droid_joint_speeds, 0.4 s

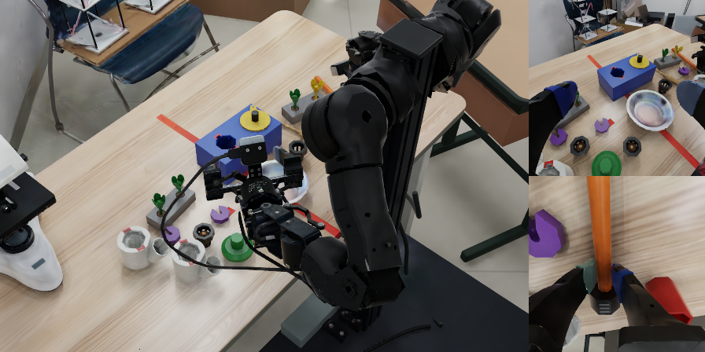R joints 19 30 -10 55 36 -11 -66, 248 -287 19, -5 0 -100, -33 -94 1, 14. L joints 43 -33 -9 120 -22 -25 -10, 215 128 239, 79 -59 -20, -59 -80 2, 100. Camera -372 735 1126, 45 -50 -74, -74 -67 0

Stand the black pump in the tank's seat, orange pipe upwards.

[0.00, 0.00, 0.00, 0.01, -0.01, -0.01, 0.01, 1.00, 0.00, 0.00, 0.00, 0.00, 0.00, 0.00, 0.00, 0.02]
